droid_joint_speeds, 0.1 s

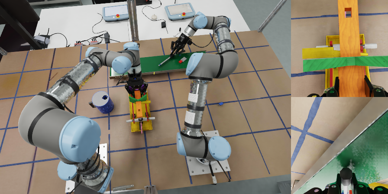R joints 75 -33 41 -61 -61 33, 726 -292 102, -41 59 -69, -83 -56 1, 18. L joints -115 -108 -91 -98 79 158, 354 10 191, -51 0 -86, 0 100 0, 39. Camera -36 -11 1019, 42 -3 -91, -11 -99 -2

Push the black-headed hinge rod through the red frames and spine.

[0.00, -0.01, -0.06, 0.07, 0.00, 0.00, 1.00, 0.00, 0.00, 0.00, 0.00, 0.00, 0.00, 1.00]
